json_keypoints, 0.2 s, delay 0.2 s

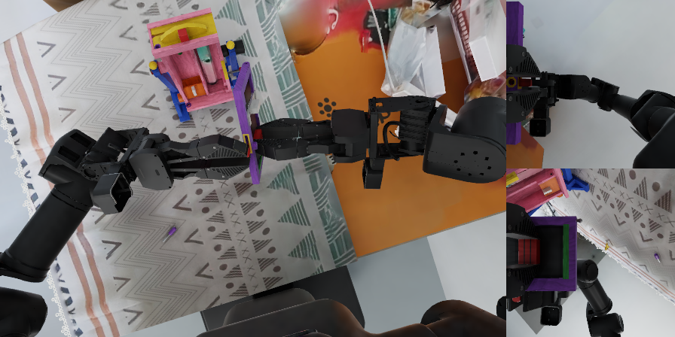R 311 -91 219, 27 94 -22, -59 34 73, 32. L 291 -46 274, -24 -95 19, -77 7 -64, 17. Camera 271 -55 808, -1 -1 -100, -31 -95 1
{"right": {"points": [278.1, -203.3, 245.7, 325.7, -99.6, 200.3, 295.4, -82.0, 238.3]}, "left": {"points": [320.2, 68.1, 251.4, 277.3, -44.9, 262.6, 305.7, -47.3, 286.1]}}

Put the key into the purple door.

{"right": {"points": [278.5, -203.9, 244.8, 317.1, -95.0, 210.8, 305.3, -88.1, 225.6]}, "left": {"points": [321.7, 75.5, 250.2, 278.2, -37.6, 260.8, 308.2, -40.0, 285.6]}}
